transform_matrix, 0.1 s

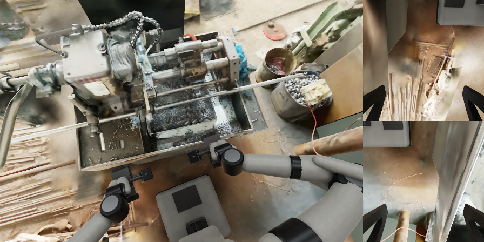R 305 -180 174, 2 -1 -100, 100 0 2, 89. L 305 188 175, 1 2 -100, -100 -2 -1, 89. Camera 256 -22 986, 26 -10 -96, -35 -94 0
right matrix: -0.002 1.000 0.016 0.305 1.000 0.002 -0.009 -0.180 -0.009 0.016 -1.000 0.174; gripper: 0.089
left matrix: 0.016 -1.000 0.005 0.305 -1.000 -0.016 0.020 0.188 -0.020 -0.006 -1.000 0.175; gripper: 0.089

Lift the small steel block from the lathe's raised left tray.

left matrix: -0.041 -0.999 0.013 0.310 -0.999 0.041 0.025 0.187 -0.026 -0.012 -1.000 0.176
